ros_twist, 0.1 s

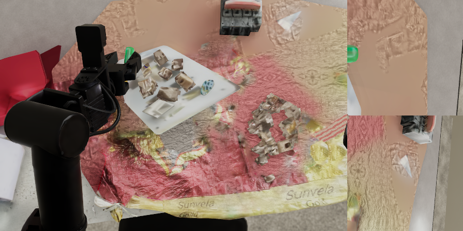R 369 -338 172, 78 21 -59, 26 -97 0, 103. L 489 186 63, 68 -6 -73, 3 -99 11, 43. Camera 164 14 846, 24 5 -97, 10 -99 -2

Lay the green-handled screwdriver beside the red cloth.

right_twist: {linear: {x: 0.000, y: 0.000, z: 0.000}, angular: {x: 0.00, y: 0.00, z: 0.00}}
right_gripper: {position: 0.103}
left_twist: {linear: {x: 0.032, y: -0.022, z: -0.054}, angular: {x: -0.06, y: 0.00, z: 0.00}}
left_gripper: {position: 0.042}
